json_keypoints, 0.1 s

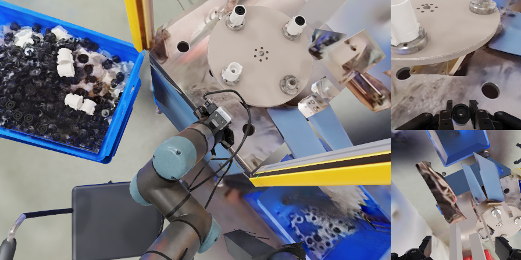R 263 -704 537, 48 3 -88, -2 100 3, 88. L 487 -262 68, 31 -58 -75, -88 -47 0, 27. Camera 342 -55 821, 17 -16 -97, -24 -96 11
{"right": {"points": [206.2, -707.4, 642.2, 264.3, -757.4, 535.4, 262.6, -649.9, 538.2]}, "left": {"points": [449.0, -191.9, 157.7, 465.7, -273.2, 67.8, 507.5, -250.8, 67.9]}}

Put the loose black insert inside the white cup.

{"left": {"points": [475.1, -189.1, 265.6, 503.7, -264.6, 176.3, 521.8, -255.0, 176.3]}}
